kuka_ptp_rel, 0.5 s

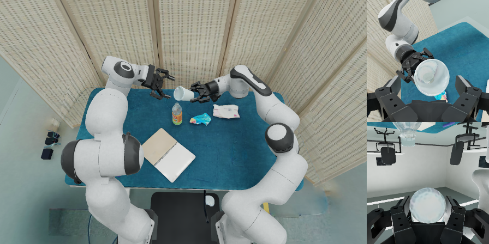R joints -40 70 63 -79 28 93 25, 612 -12 297, -43 90 0, -90 -43 1, 56. L joints -28 8 33 -110 -65 100 96, 585 84 393, 3 -86 -51, -91 19 -37, 85. Camera -86 15 1228, 50 1 -87, 3 -100 1

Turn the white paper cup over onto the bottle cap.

R: GRIP(55.6)
L: PTP_REL {A1 12.72, A2 21.36, A3 -7.44, A4 30.87, A5 -0.06, A6 -22.14, A7 22.60}
L: GRIP(85.0)
